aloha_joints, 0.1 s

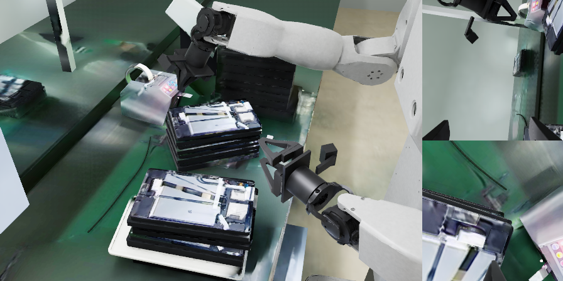R joints -13 -20 12 98 62 -54 75, 620 -250 215, 41 0 -91, 69 -65 31, 0. L joints -26 32 -26 -118 -70 -8 -11, 372 36 258, 74 -68 2, -7 -11 -99, 58. Camera 360 687 788, 15 -77 -62, -98 -19 1
[-0.449, 0.561, -0.452, -2.061, -1.215, -0.140, -0.188, 0.64, -0.220, -0.352, 0.208, 1.703, 1.080, -0.939, 1.317, 0.00]

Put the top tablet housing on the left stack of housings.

[-0.436, 0.570, -0.461, -2.062, -1.243, -0.141, -0.177, 0.65, -0.233, -0.311, 0.159, 1.679, 1.172, -0.890, 1.405, 0.00]
